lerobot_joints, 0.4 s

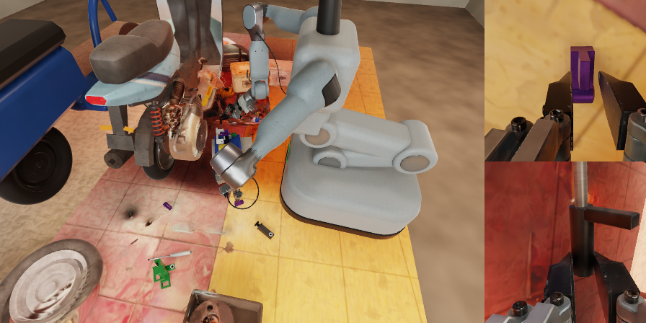R joints 23 62 -135 101 46 -21 52, 468 -201 173, 73 21 -65, 61 21 76, 15. L joints 4 -38 92 -99 -152 -13 -40, 254 252 50, 0 0 -100, 58 -81 0, 19. Camera 63 880 1126, 16 -63 -76, -97 -25 0
{"right_j1.pos": 22.7, "right_j2.pos": 62.0, "right_j3.pos": -135.5, "right_j4.pos": 101.5, "right_j5.pos": 46.0, "right_j6.pos": -20.6, "right_j7.pos": 52.4, "right_grip.pos": 15, "left_j1.pos": 4.2, "left_j2.pos": -38.4, "left_j3.pos": 92.2, "left_j4.pos": -98.7, "left_j5.pos": -151.6, "left_j6.pos": -12.6, "left_j7.pos": -40.0, "left_grip.pos": 19}

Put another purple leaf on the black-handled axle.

{"right_j1.pos": 22.7, "right_j2.pos": 62.0, "right_j3.pos": -135.5, "right_j4.pos": 101.5, "right_j5.pos": 46.0, "right_j6.pos": -20.6, "right_j7.pos": 52.4, "right_grip.pos": 0, "left_j1.pos": 7.8, "left_j2.pos": -39.1, "left_j3.pos": 89.1, "left_j4.pos": -96.3, "left_j5.pos": -150.0, "left_j6.pos": -11.7, "left_j7.pos": -40.0, "left_grip.pos": 17}
